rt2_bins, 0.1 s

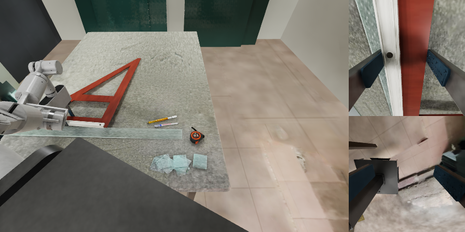R 416 -415 256, 3 3 -100, 1 -100 -3, 94. L 298 833 52, -5 -2 -100, 92 38 -5, 61. Base. Head 29 48. Camera 51 28 764, 58 31 -75, 47 -88 0

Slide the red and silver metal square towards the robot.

0 128 128 128 128 128 128 0 123 126 128 128 128 128 201 128 128 128 128 128
